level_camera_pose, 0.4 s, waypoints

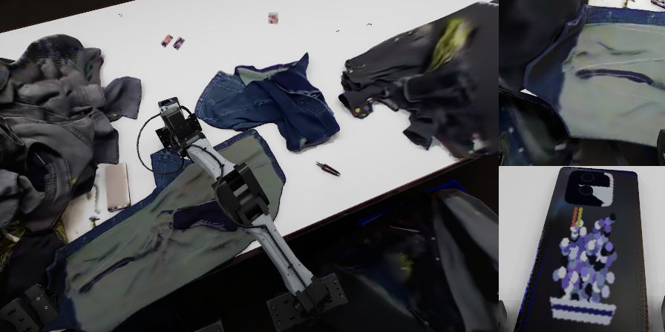R -263 809 544, -40 61 69, 86 0 51, 97. L -421 576 -38, -26 91 32, 76 -1 65, 98. Camera 826, 0 90 43, 100 0 0
R434702386460561569586500551097 L395644241474591532576499565098

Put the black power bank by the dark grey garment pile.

R432681385456550574586502550098
